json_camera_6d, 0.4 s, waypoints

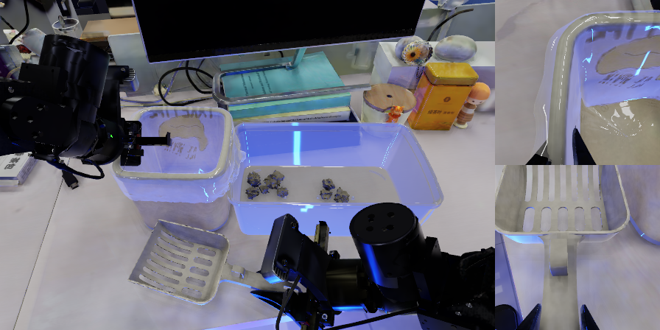R 21 158 432, -83 18 53, 27 -70 66, 21. L -184 -26 508, 4 5 100, 100 1 -4, 10. Camera 473, -2 -70 -71
{"right": {"position": [0.021, 0.158, 0.432], "rotation": [-0.491, -0.689, -0.534, 0.266, -0.702, 0.661], "gripper": 0.021}, "left": {"position": [-0.184, -0.026, 0.508], "rotation": [0.016, -0.999, 0.050, 0.999, 0.014, -0.039], "gripper": 0.010}}

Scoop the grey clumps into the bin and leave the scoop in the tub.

{"right": {"position": [0.095, 0.111, 0.378], "rotation": [-0.526, -0.678, -0.514, 0.256, -0.702, 0.665], "gripper": 0.000}, "left": {"position": [-0.184, -0.026, 0.509], "rotation": [0.016, -0.999, 0.050, 0.999, 0.014, -0.039], "gripper": 0.000}}
